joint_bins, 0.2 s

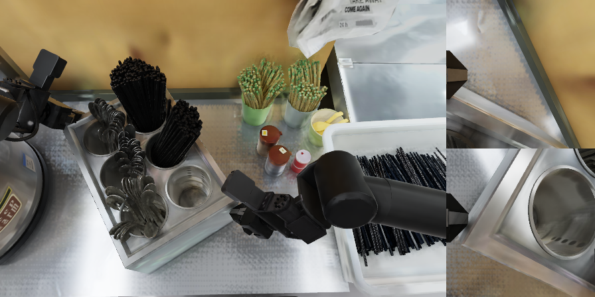R joints -56 -38 76 -121 -91 59 -35, 320 26 158, 23 47 -85, 88 -48 -3, 0. L joints -74 61 -75 -73 55 52 -28, 571 432 199, 42 -20 -89, -47 -88 -3, 0. Camera 155 62 864, 43 -1 -90, -1 -100 0

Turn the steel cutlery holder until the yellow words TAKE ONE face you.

121 128 128 132 134 134 145 0 128 130 130 124 119 136 119 0
